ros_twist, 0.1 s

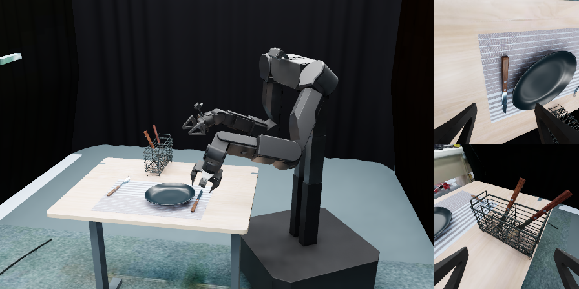R 449 -217 183, 95 3 -32, 3 -100 -1, 99. L 536 271 113, 22 -33 -92, 81 -45 36, 69. Camera 987 1689 829, -32 -88 -34, -94 34 0

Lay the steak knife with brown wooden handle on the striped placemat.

right_twist: {linear: {x: 0.000, y: 0.000, z: 0.000}, angular: {x: 0.00, y: 0.00, z: 0.00}}
right_gripper: {position: 0.099}
left_twist: {linear: {x: -0.003, y: 0.002, z: -0.001}, angular: {x: 0.00, y: 0.00, z: 0.00}}
left_gripper: {position: 0.070}
